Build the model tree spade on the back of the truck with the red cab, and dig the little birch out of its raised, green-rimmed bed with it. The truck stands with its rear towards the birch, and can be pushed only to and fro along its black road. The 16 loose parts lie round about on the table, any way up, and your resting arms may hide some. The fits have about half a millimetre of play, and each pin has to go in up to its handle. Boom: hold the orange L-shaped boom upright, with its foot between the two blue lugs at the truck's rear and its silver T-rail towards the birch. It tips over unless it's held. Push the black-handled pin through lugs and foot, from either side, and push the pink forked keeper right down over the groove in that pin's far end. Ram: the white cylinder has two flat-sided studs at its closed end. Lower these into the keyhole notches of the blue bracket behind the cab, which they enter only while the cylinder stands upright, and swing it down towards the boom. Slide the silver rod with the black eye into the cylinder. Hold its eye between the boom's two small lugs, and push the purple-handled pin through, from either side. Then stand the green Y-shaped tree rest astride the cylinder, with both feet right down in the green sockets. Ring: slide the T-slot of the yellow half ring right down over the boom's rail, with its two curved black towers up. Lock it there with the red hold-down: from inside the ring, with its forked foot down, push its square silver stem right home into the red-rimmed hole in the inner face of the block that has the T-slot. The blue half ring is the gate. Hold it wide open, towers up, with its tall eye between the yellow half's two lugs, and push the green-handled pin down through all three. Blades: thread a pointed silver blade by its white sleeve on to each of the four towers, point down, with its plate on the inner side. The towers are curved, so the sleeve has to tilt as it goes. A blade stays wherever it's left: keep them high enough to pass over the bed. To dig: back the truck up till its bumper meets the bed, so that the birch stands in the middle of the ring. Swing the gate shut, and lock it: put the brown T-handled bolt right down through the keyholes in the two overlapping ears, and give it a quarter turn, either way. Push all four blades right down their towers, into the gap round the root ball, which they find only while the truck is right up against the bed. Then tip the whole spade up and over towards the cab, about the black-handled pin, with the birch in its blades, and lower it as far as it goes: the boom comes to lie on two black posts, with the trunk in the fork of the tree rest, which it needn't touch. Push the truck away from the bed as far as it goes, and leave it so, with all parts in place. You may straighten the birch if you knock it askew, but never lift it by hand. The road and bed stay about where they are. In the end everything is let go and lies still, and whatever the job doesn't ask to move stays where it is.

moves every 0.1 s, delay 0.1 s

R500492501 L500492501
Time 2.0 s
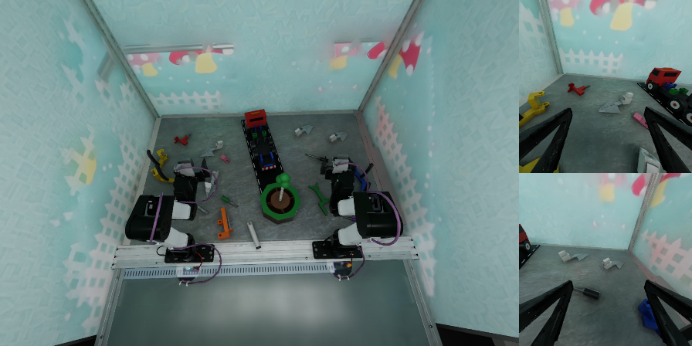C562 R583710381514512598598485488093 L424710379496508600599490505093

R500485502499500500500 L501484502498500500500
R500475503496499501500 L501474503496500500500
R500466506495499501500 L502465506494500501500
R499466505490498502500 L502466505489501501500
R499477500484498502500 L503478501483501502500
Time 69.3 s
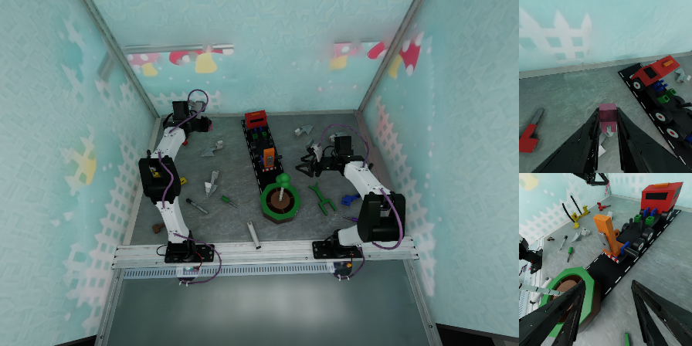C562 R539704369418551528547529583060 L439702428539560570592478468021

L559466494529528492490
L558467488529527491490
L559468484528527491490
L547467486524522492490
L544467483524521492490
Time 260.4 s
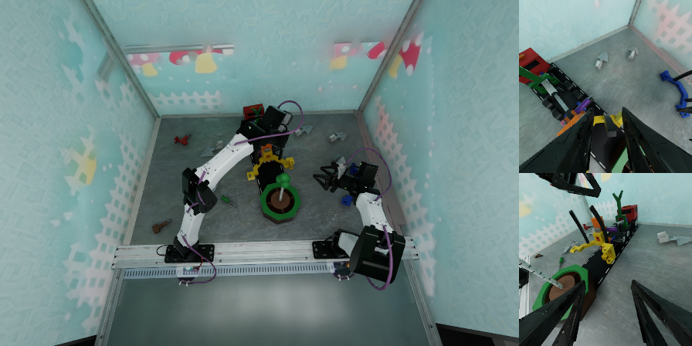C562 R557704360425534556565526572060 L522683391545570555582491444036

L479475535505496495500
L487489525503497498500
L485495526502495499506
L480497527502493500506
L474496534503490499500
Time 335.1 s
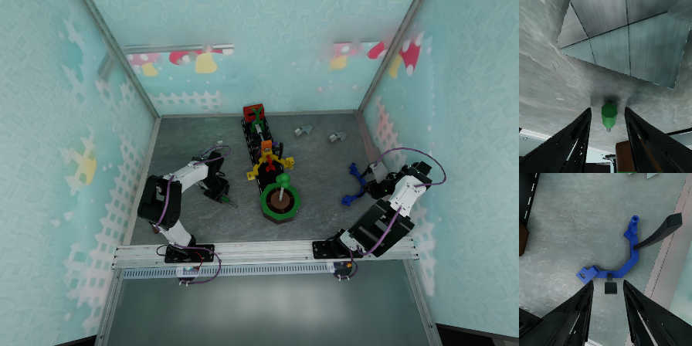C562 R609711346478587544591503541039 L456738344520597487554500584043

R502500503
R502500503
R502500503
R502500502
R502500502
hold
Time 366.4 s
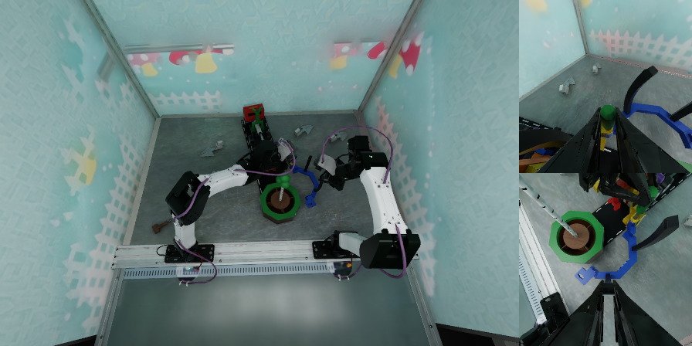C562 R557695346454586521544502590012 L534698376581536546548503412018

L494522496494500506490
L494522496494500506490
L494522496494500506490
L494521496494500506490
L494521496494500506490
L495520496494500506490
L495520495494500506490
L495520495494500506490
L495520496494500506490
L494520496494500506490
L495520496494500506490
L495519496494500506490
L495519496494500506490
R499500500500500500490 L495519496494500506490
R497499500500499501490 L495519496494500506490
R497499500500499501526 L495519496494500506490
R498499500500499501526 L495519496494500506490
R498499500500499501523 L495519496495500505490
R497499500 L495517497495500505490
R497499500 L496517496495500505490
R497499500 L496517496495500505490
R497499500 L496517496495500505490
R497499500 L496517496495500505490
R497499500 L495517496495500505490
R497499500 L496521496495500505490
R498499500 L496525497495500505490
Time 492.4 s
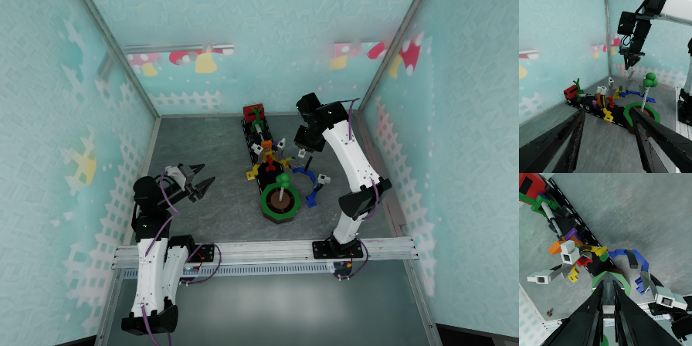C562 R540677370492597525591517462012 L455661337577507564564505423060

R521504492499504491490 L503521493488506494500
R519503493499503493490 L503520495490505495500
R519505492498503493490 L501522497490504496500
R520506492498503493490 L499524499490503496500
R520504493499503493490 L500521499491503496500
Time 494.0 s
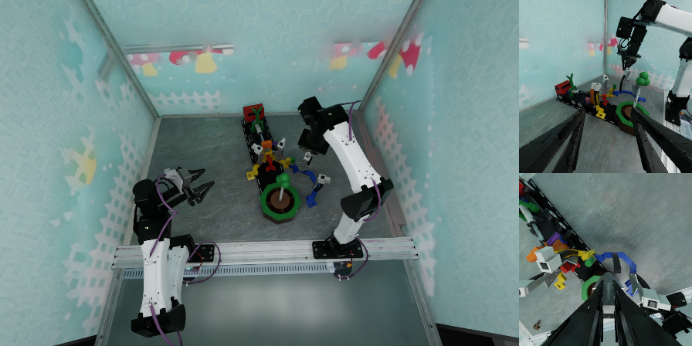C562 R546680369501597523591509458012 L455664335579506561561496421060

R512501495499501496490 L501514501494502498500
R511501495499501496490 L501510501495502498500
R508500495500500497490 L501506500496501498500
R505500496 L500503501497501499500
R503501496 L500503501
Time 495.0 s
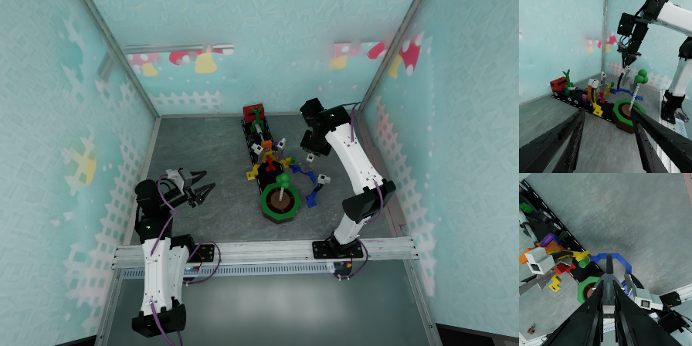C562 R549681368504597523591506458012 L455668335581507559559491420060

L500503502
L500503501
L500503501
hold
hold
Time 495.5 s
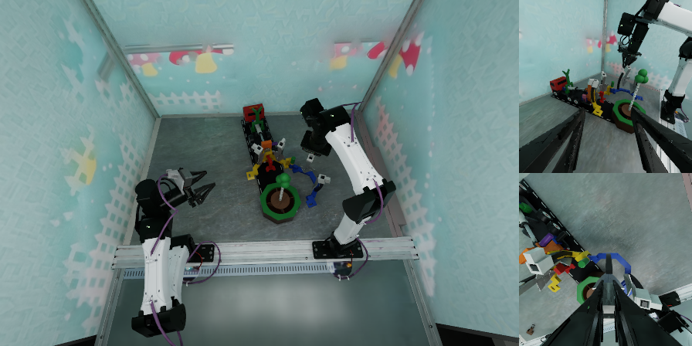C562 R549681367505597523591505458012 L455668335581508558559491420060

hold
R501502502
R502504504
R503506507
R503506509
R502506511
R501507511
R500507510
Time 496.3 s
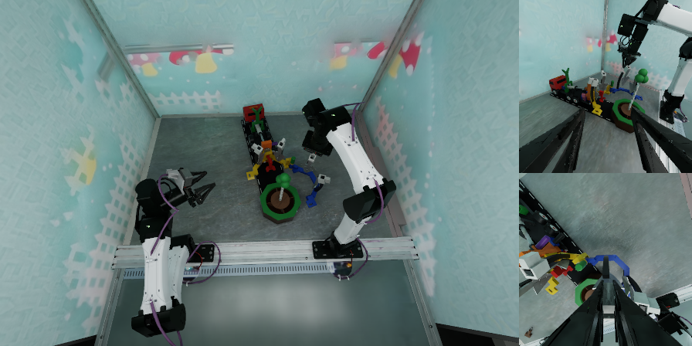C562 R551682368506597522590505458012 L455668335581508558559490420060

R500508510501500500490
R499509510
R499508509
R499506508
R499504507
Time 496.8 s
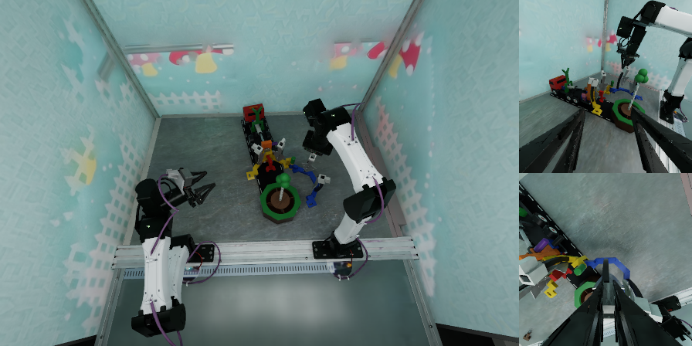C562 R552684370506597523590505458012 L455668335581508558559490420060

R498504506
R498504505
R498504505
R499504505
R499504505
R498504505
R498504505
R498504505
R498504505
R498504505
R498504505
R499504504
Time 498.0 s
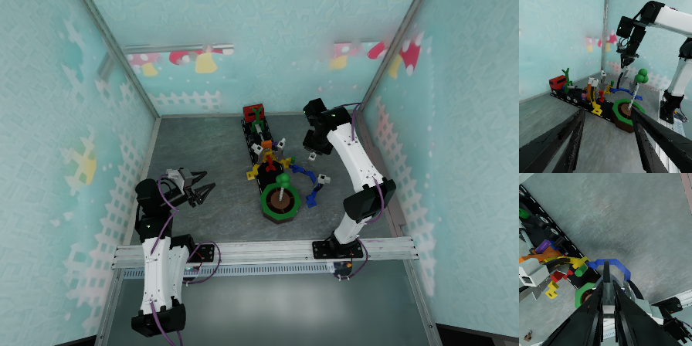C562 R552684371505597524590506458012 L455668335581508558559490420060

R499504503
R499503502
R499503502
R499503502
R499503502
R499503502
R499503502
R499503502
R500502501
hold
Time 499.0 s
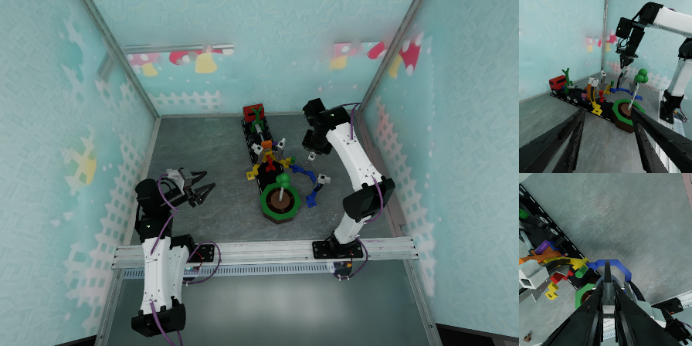C562 R551685372505597524590505458012 L455668335581508558559490420060

hold
hold
R500500501
R500502502
R500502501
R500502501
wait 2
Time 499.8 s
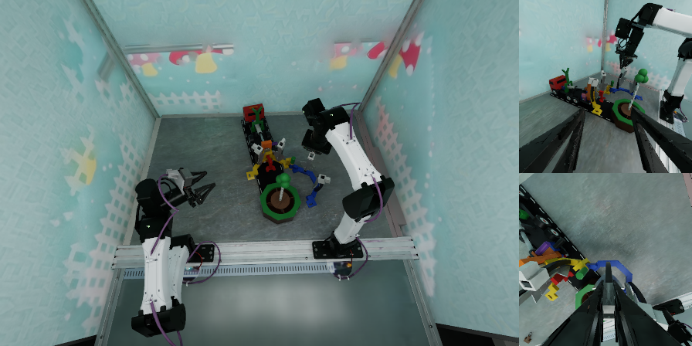C562 R551685372505597524590505458012 L455668335581508558559490420060

hold
R501502499
hold
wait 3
R500503500
R501505501
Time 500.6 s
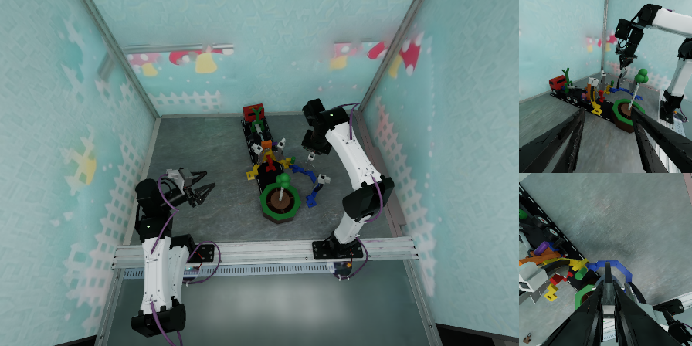C562 R551686372506597523590505457012 L455668335581508558559490420060

R501505501
R500505502
R500506501
R500505500
hold
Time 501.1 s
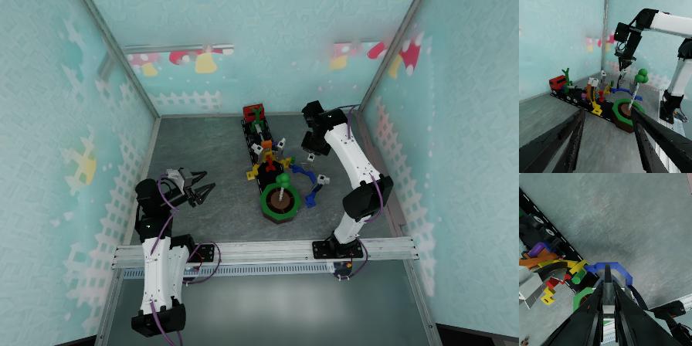C562 R552689373506597523590504457012 L455668335581508558559490420060

R499498499
R499497498
R499497498
R499497498
R499497498
R499497498
R499498498
R499498498
R499498498
R499498498
R499498498
R499498498
R499498498
R499498498
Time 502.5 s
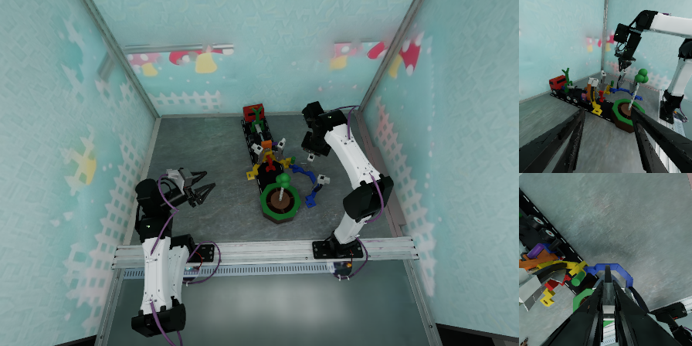C562 R552690373506597523590505457012 L455668335581508558559489420060

R499498498
R499498498
R499498498
R499498498
R500498498
R500498498
R500498498
R500499498
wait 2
R500503499
R500503500
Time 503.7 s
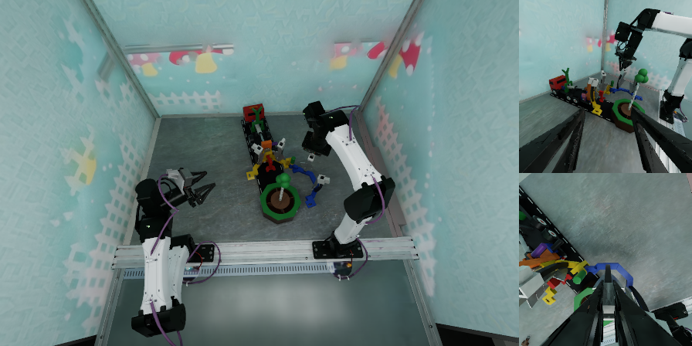C562 R552688373505597525590506457012 L455668335581508558559489420060

R499503500
R500505499497500500490 L500489510500501501500
R500508499496500500490 L499479519500502502500
R500509500496501500490 L499471531500503504500
R500511500495501500490 L499464536503504505500
R501512500495501500490 L501465535504505506500
R501512500495501499490 L502475521504504504500
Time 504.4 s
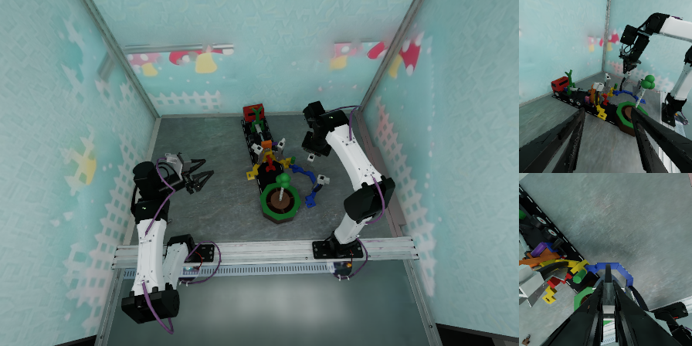C562 R552688373505597524590506458012 L454662346582512556557488419060

R501513501494502500490 L503479522503504504500
R502515502493502500490 L504482525503504504500
R502516503493502500490 L504476534503505505500
R502515503493502500490 L503480528503504504500
R502514503494501500490 L503488530502504504500
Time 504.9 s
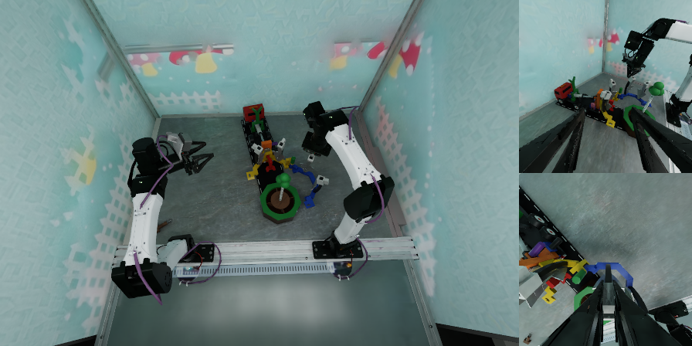C562 R552689373504597523590506457012 L454656357584514553554491416060

R501515503493501500490 L504492529502504504500
R502516504493501500490 L505485535504505505500
R502516504493501500490 L504486528504504504500
R501516505493500500490 L505493528503504504500
R501517505492500500490 L506497528503504504500
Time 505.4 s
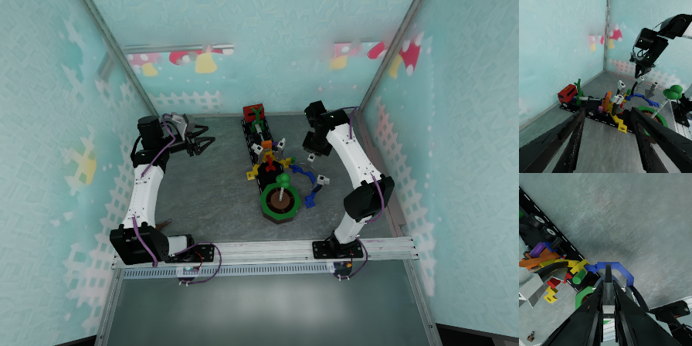C562 R552690373503598522590507456012 L455655373585518549551492414060

R501517506492500500490 L508496536503505504500
R501517505492500500490 L506496529503504504500
R501517504493500500490 L506500528502504504500
R501513504495501500490 L507502527503504504500
R501510503496501500490 L509502534504505504500
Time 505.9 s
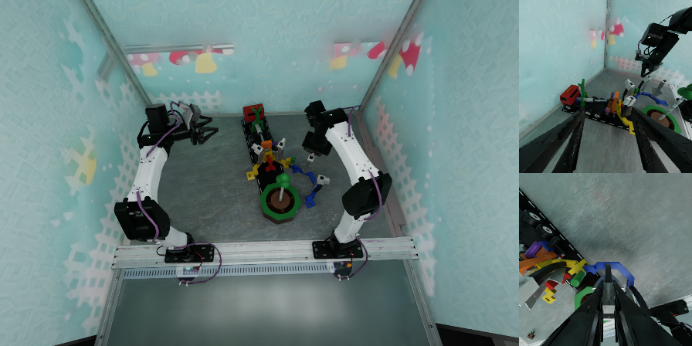C562 R552692374502598518590507456012 L456658387587522544547493412060

R501509503496501499490 L508504527503504503500
R501509503496500499490 L508508526502504503500
R501510503496500499490 L509509526502504503500
R501509503496501499490 L510508532503504504500
R501510503496501499490 L509507525503504503500
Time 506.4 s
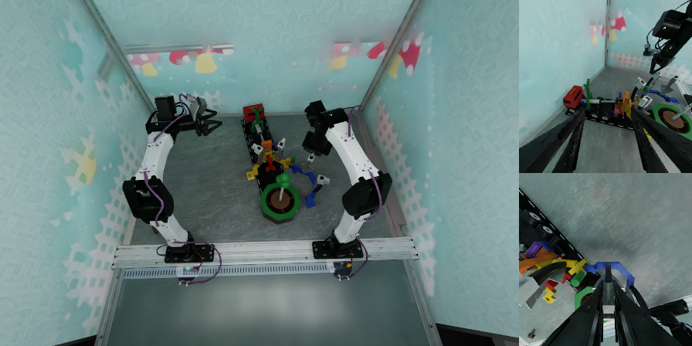C562 R552692374501598518590507456012 L458664399588524541543495410060

R501510503496501499490 L509513523502504503500
R501509503496501499490 L510514522502504503500
R501510503496501499490 L512515528503504503500
R501509503496501499490 L511512521503504503500
R501509503496501499490 L511516520502504503500
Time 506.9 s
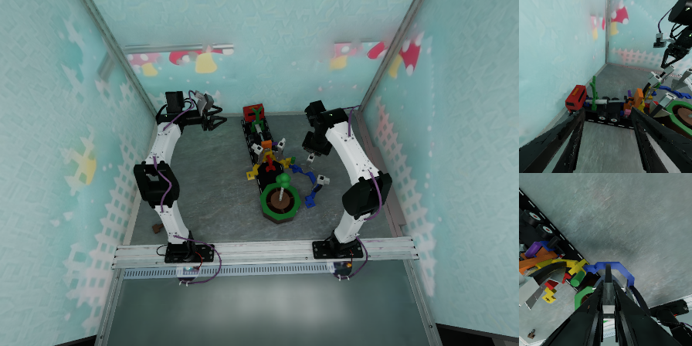C562 R552692374501598518590507456012 L461673412589526536538497408060

R501509503496501499490 L511518520502504503500
R501509503496501499490 L512519525503504503500
R501509503496501499490 L511516518502503503500
R501509503497501499490 L512521516501503503500
R500507502 L512521515502503503500
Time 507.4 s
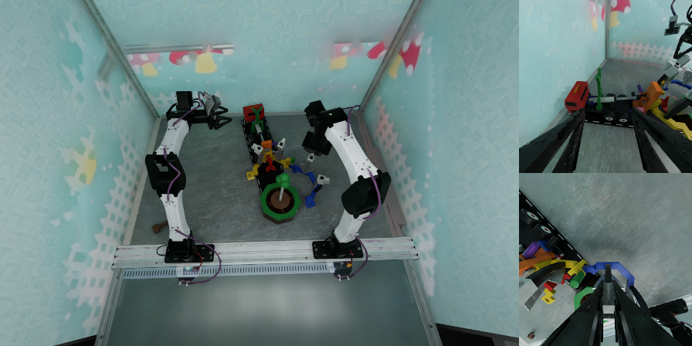C562 R552693374502599516590505456012 L464684421590528532534497406060

R500503501 L513523520504504503500
L511519516503503503500
L512523515502503503500
L513525513502503503500
L515526516503504503500
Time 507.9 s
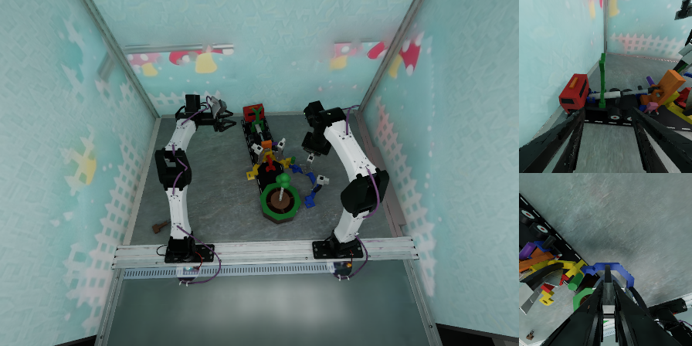C562 R552694374502599515590504456012 L468696427591530528530498405060

L516531515502504503500
L515530512502503503500
L513525508501503503500
L510512506502502503500
L509505506504501502500
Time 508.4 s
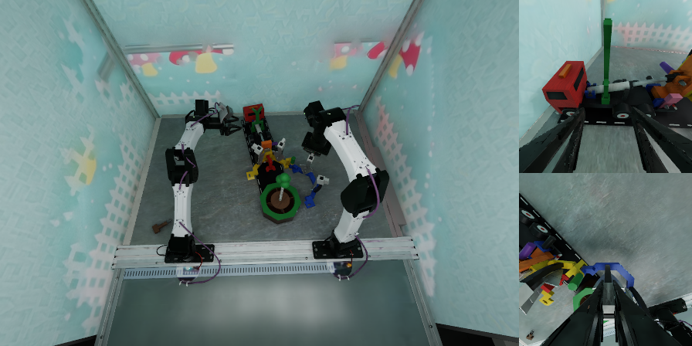C562 R552694374502599515590504456012 L472710432592532524526497404060

L508503504503501502500
L508504503502501502500
L508507503
L507507503
L506502503
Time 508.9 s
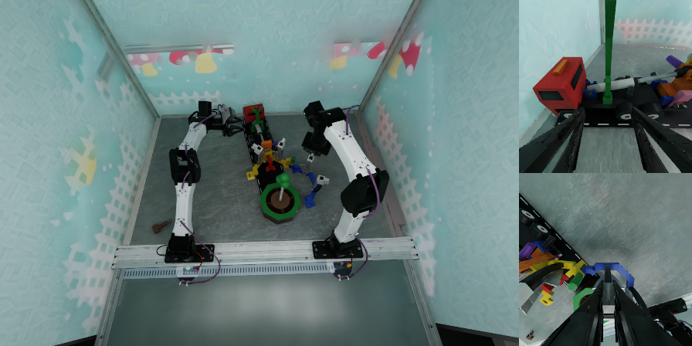C562 R552694374502599515590504456012 L475715433592532523525499403060

L506499503503500502500
L507500504504500501500
L508500505504500501500
L507499504504500501500
L505500503
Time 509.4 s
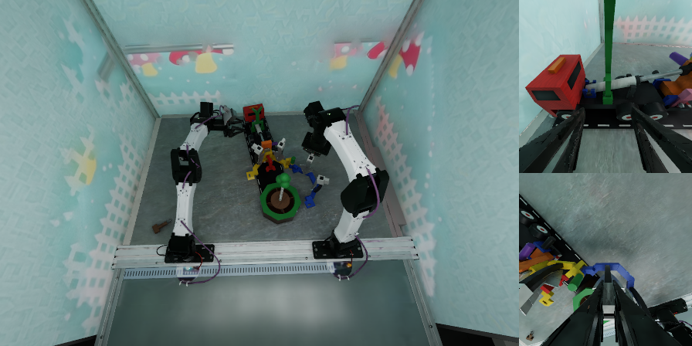C562 R552694374503599515590504456012 L476716434592532523524500403060

L504500502
L503499502
L503499502
L503500501
L503500501
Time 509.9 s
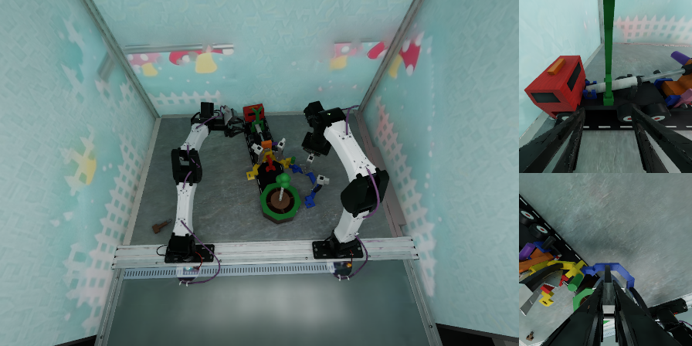C562 R552694374503599515589504456012 L477716434592532523524501403060

L503500501
L503500501
L503500501
L503500501
L502500501
L502499501
L502499501
L502499501
L502499501
L502499501
L502499500
L501498500
L501498500
L501498500
L501498501
L501498501
L501498500
L501498500
R502496500 L507505501500500500494
R503493499501500500490 L514512502500501500494
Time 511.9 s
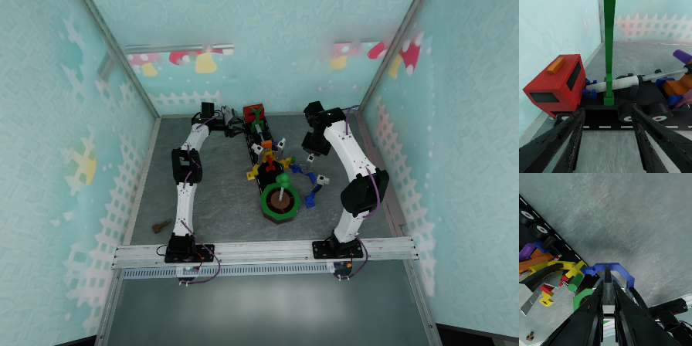C562 R552694374503599515589504456012 L477717434591533524524502403059

R503493499 L519517503499501500488
R503493499 L520521502498500500491
R503493499 L514514503499500500494
R503493499 L511503505
R502493499 L508500506
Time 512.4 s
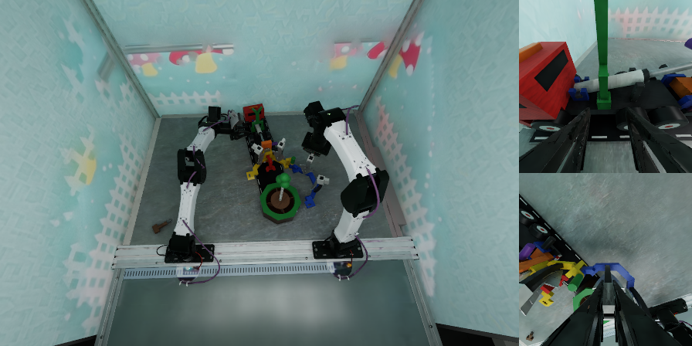C562 R552694374503599515589504456012 L483724434592534521522500403046

R502493499 L505500507
R502494499 L507499506
R502494499 L509496506
R502494499 L510496505
R502494499 L511497505
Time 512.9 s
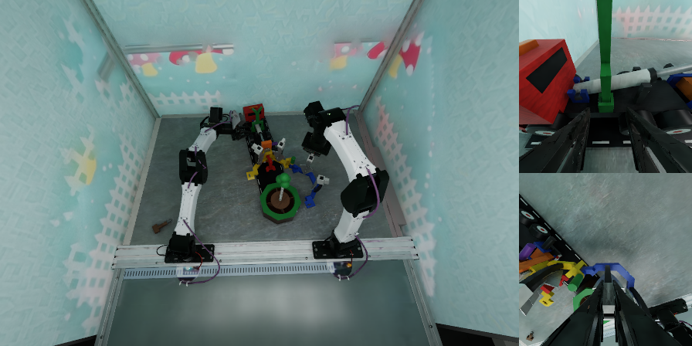C562 R552694374503599515589504456012 L485725435592533522523501403046

R502494499 L511499504
R502494499 L508499503
R503495499 L506499502
R502496498 L505499501
R502496498 L504500501
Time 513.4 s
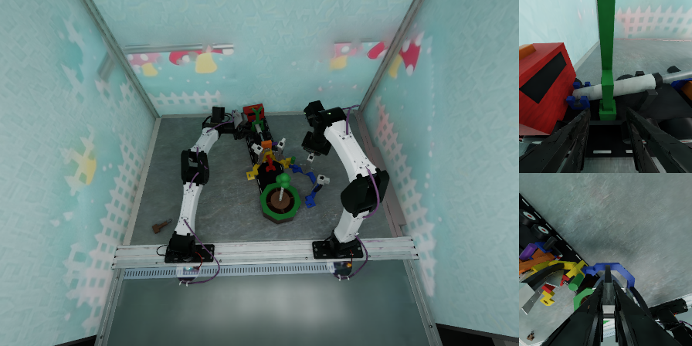C562 R552694375502599515589505456012 L487725436592533522523502403046

R502496498 L504500501
R502496499 L503500501
R502496498 L503500500
R502496499 L502500500
R502497499
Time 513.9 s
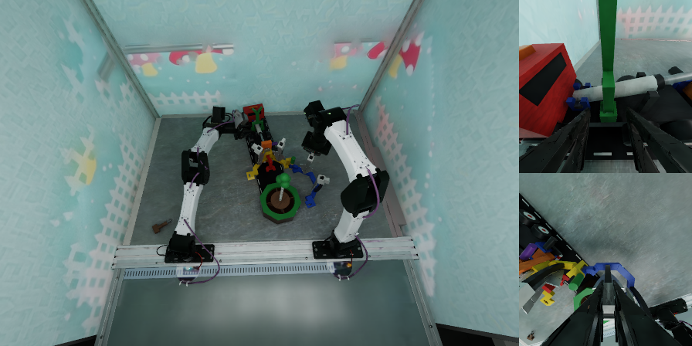C562 R552693375502599515589505456012 L488725436592533522523502403046

R502497499 L502500500
R502497499 L502500500
R502497499 L502500500
R502497498 L502500500
R502497498 L502500500
R502497499 L502500500
R502497499
R502497499
R502497499
R502497499
R502497499
R502498499
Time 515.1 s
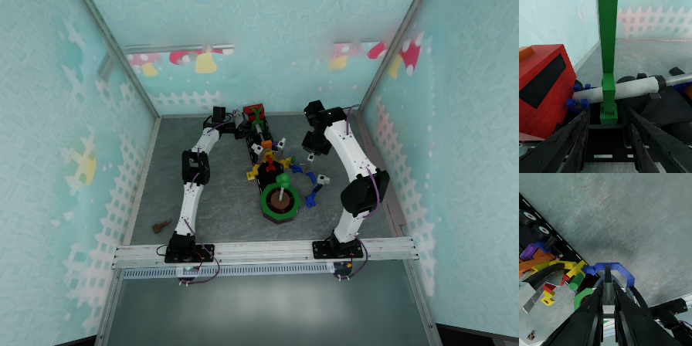C562 R552693375502599516589505456012 L488725437592533523523502403046

R502499499
R502499498
R502499498
R502499498
R502499498
R502499498 L500500499500500500460
R502499498 L500500499500500500460
R502499498 L499500500500500500468
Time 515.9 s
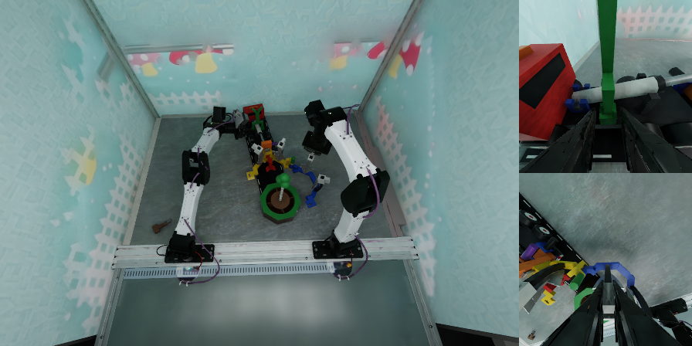C562 R552693375502599516589505455012 L488725437592533522523501403032

R501499499 L499500500500500500481
L499500500500500500481
L499500500500500500481
R501501499
R501501499
R501501499
R501501499
R501501499
R501501499
R501501499
R501501499
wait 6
L507501491496503499490
L514502481493506497490
R501501498 L518503475491508496490
R501500497 L521504469489510495490
R502500492 L523505463488510495490
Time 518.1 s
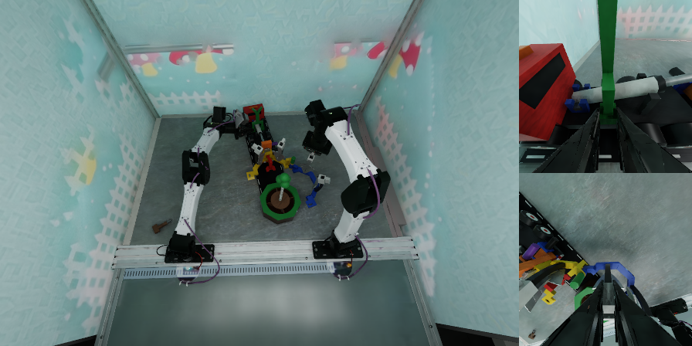C562 R552692374502599516589506456012 L488725436592533522523501403020

R502501489 L524504459489511495490
R503501483500501500490 L525504454489511495490
R503501480500502500490 L525505451489511495490
R504501475500506500490 L526505447489511495490
R504501471499508500490 L526506444489511495490
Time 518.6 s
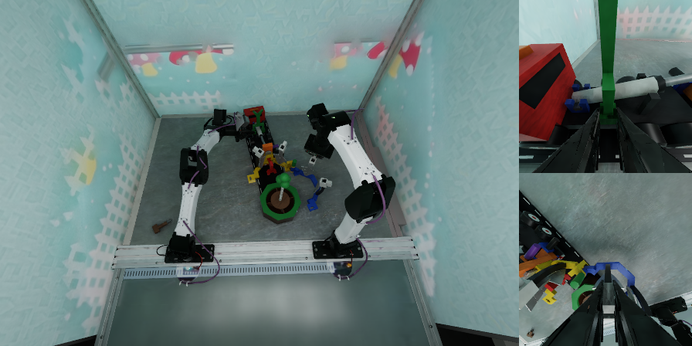C562 R554692370501599517589507455012 L490725432592533522523501403020

R504502466499511500490 L526506441489511496490
R505502463498513499490 L526506439489511496490
R505503461498516499490 L526506438489511496490
R505503461498517499490 L526507436489511496490
R504503460498518499490 L526507436489511496490
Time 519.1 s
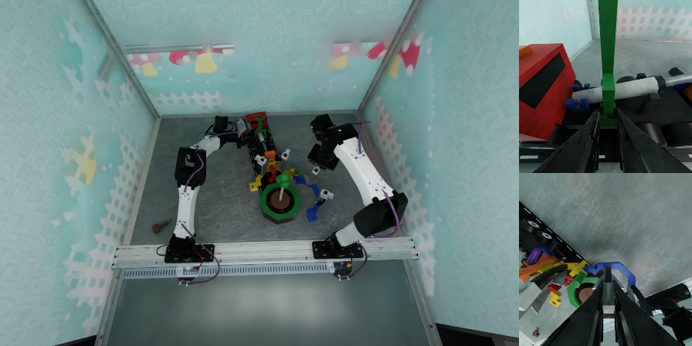C562 R556692357502598517584508446012 L492725422592533522523501403020

R503503460498519499490 L525507436489511496490
R502503461497520499490 L524507437489511496490
R502503464497520500490 L524507439489512496490
R501503474498516500490 L522507447489512496490
R500503478498514500490 L521507450489512496490
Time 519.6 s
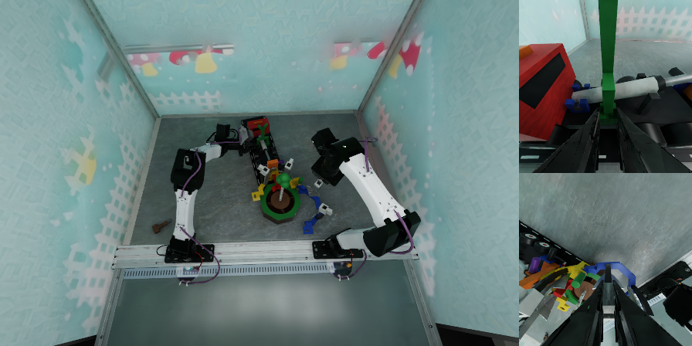C562 R558692343505599516572508431012 L495725411592533522523501403020

R499503480498513499490 L521507450489512496490
R499503480497512499490 L521507449489512497490
R500503484498511499490 L520507452489512497490
R499503487498510499490 L519507454489512497490
R499503488497509499490 L519507454489512497490
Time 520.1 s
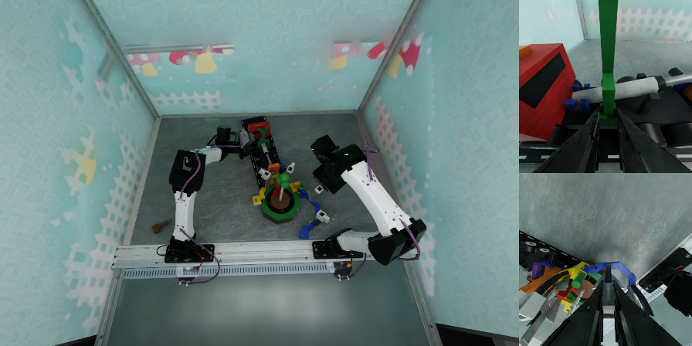C562 R558692337506599516564508423012 L496725407592533522523501403020

R499503487497508499490 L520507453489512497490
R499503487498508499490 L520507452489512497490
R498503488498508499490 L519508453489513497490
R498503489498508499490 L520507453488513497490
R498503493498507499490 L519507455488513497490
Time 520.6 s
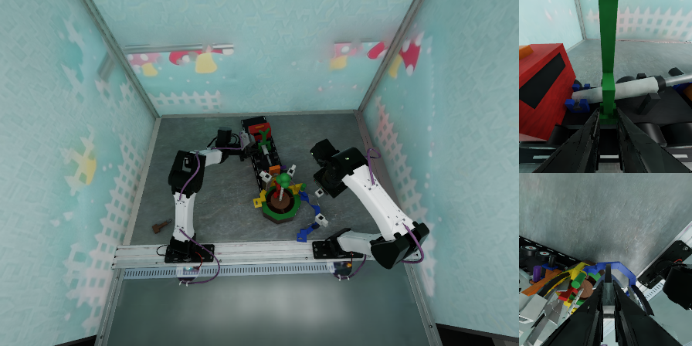C562 R558692334507599515559508419012 L496725404592533522523501403020

R499503494498505499490 L519507456488513497490
R499503496498504499490 L519508457488513497490
R499503496498503499490 L518508457488513497490
R498503497498503499490 L518508457488513497490
R498503496498502499490 L518507457488513497490
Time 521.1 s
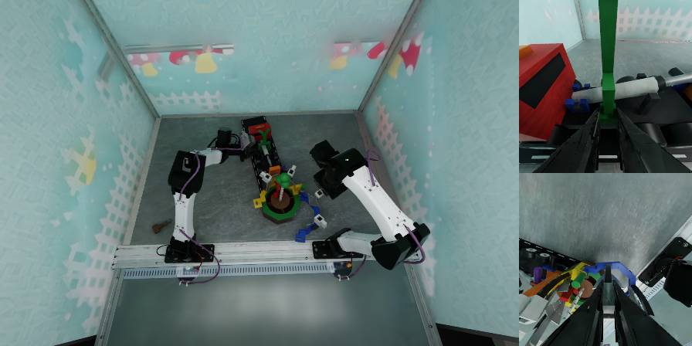C562 R558692333507599515556508418012 L496725404592533522523501403020

R498503497498502499490 L518507457488513497490
R498503497498502499490 L518508457488513497490
R497503497497502500490 L519504459490513496490
R496504496497502500490 L520502460491512496490
R495505496496501500490 L521499461492512496490
R494505496496501501490 L521497462493512496490
R494505497496501501490 L521497462492512496490
R494505495496501501490 L521496461492512496490
R494505494496501501490 L522496459493512496490
R494505494496501501490 L522496459493512496490
R494505495497501501490 L521496460492512496490
